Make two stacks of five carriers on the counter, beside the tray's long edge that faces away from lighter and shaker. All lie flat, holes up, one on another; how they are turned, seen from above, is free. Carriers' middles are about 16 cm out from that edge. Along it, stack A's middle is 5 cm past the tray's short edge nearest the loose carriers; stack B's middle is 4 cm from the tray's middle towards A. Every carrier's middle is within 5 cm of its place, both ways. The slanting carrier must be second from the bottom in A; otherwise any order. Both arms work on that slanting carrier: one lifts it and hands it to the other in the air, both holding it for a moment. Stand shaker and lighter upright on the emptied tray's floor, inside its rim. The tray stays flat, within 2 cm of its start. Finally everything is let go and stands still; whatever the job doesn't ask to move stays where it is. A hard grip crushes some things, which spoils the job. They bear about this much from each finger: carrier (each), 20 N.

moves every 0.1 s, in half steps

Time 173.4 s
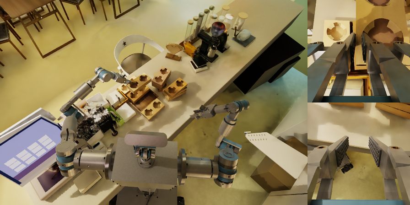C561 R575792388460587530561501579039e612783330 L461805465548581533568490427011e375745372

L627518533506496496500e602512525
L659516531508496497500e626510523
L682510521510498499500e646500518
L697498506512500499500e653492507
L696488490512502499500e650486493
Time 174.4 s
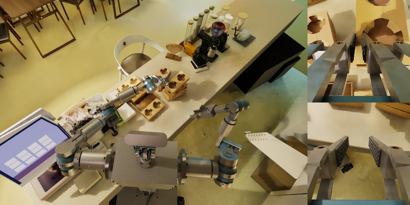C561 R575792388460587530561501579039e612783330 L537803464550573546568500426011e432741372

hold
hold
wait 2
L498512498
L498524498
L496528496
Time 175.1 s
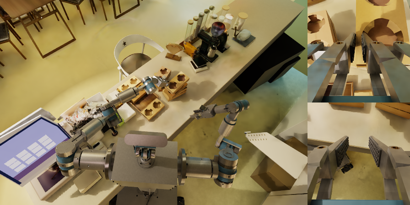C561 R575792388460587530561501579039e612783330 L536805465550573546568500426011e432742372

L496528496
L496528496
L498520498
L498512500e504516494
L502508502e508510493
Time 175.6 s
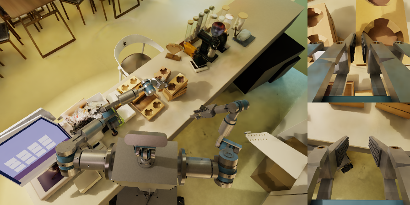C561 R575792388460587530561501579039e612783330 L535810465550573546568500427011e432746371

L506510502
L506508504
L504506504
L502508502500500500510
L502510500500500500510
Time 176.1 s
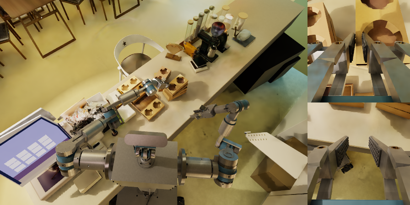C561 R575792388460587530561501579039e612783330 L536811466550573547568500427012e434745370

L500506500500500500528
L500502500500500500523
L500500500500500500514
hold
hold
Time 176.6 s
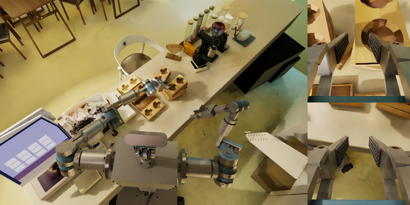C561 R575792388460587530561501579039e612783330 L536813465550573546568500427039e434745370

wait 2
L498488498
L496476496
L496472496
L494474498
L496472496
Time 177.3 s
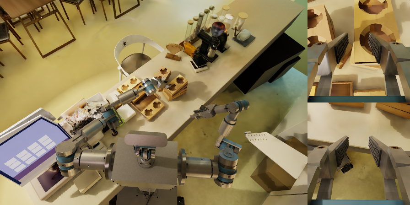C561 R575792388460587530561501579039e612783330 L536807464550573546568500426039e432745371

L498482498
L498486500
L500480500
L500486500
L500496500
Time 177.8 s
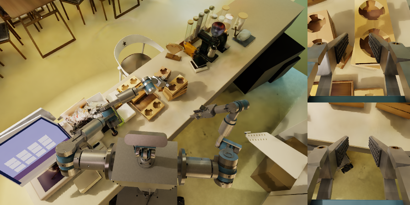C561 R575792388460587530561501579039e612783330 L536803464550573546568500426039e431744371

hold
hold
L498498502e498502500
L491494509502502500500e494506500
L481488515e490512499
L470486524502502498500e488516499
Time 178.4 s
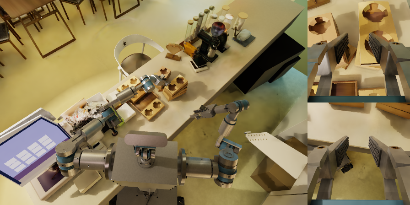C561 R575792388460587530561501579039e612783330 L533801467551572547567501426039e430745371

L458484533504504496500e484520497
L443482540504504496500e482524495
L427486545504502498500e482526495
L413490548504500498500e481528493
L397498551506500498500e479532489
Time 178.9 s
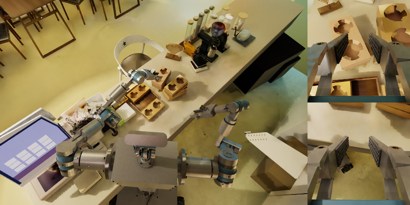C561 R575792388460587530561501579039e612783330 L514797478554568548564503423039e425752370

L381506551506498500500e479534487
L367518546e481532487
L358530538504498502500e483532485
L354540529504496502500e485536481
L351554517502494502500e487534481
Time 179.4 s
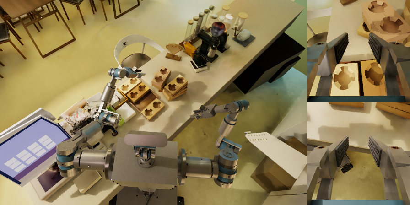C561 R575792388460587530561501579039e612783330 L478803489552567553565508425039e421761366

L352560507500494502500e489530481
L359564494498494504500e489526483
L371564485498494504500e493526482
L384564478498496504500e495524482
L402560475498496502500e495520484
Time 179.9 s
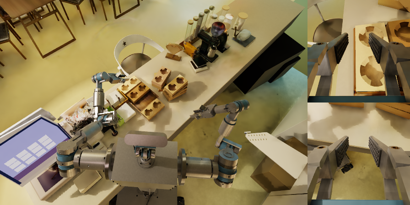C561 R575792388460587530561501579039e612783330 L443820486548569555568511427039e418767362

L424550475498496502500e499516486
L446536480e499512490
L469520486e500506494
L488508495e500502498
L496502500
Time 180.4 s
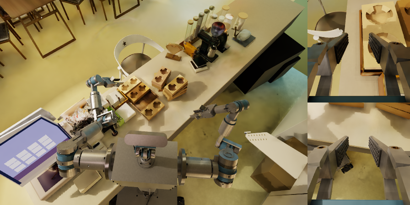C561 R575792388460587530561501579039e612783330 L433826483546570555569511428039e418770360

hold
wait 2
L504510494500498502500
L509520487
L513526485
L509520489498498500500e493524482
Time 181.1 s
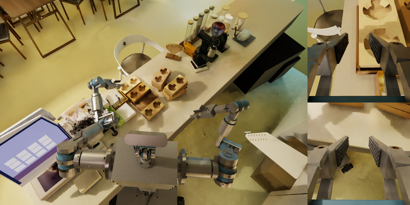C561 R575792388460587530561501579039e612783330 L435830480545570555570511429039e420772358

L506522496e481522487
L502528500
L502528502
L504526504
L502516502500500500495e484510495
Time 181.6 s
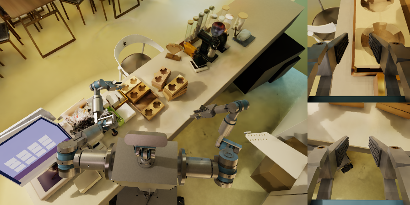C561 R575792388460587530561501579039e612783330 L436836481545571555570511429039e417775356

L500504500500500500495e486510495
L498502498500500500492
L500500500500500500492
L498500500500500500492
L498500500500500500492
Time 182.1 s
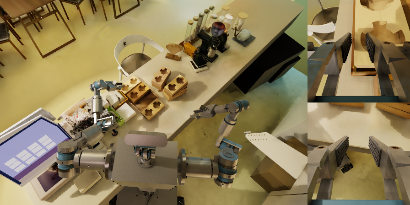C561 R575792388460587530561501579039e612783330 L436837480545571555570511429025e415776355

L500500500500500500492
L500500500500500500492
L500500500500500500492
L500500500500500500492
L500500500500500500494
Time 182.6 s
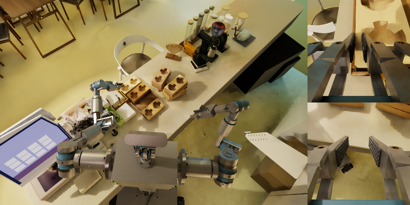C561 R575792388460587530561501579039e612783330 L436837480545571555570511429012e415776355

hold
hold
hold
L500488500
L500476500
L500472500
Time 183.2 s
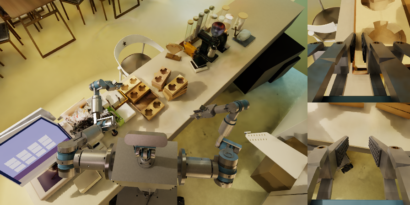C561 R575792388460587530561501579039e612783330 L435834480544571555570511429011e415776355

L500472500e486506499
L500476500e480508497
L500474502
L500476500
L500472500
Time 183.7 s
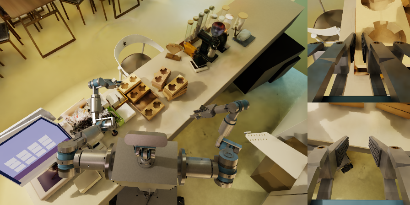C561 R575792388460587530561501579039e612783330 L435827480544571555570511429011e413776356

L500470500e482504501
L500474500e476506500
L498490500
hold
hold
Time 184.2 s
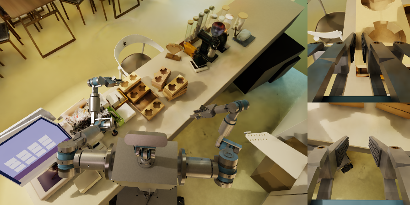C561 R575792388460587530561501579039e612783330 L436822481545570555570511429011e411776357

hold
L508496501e500498502
L531484510500502498500e503492508
L559470518502504496500e503484516
L588456524502504496500e506476522
L610444526500504496500e506468528
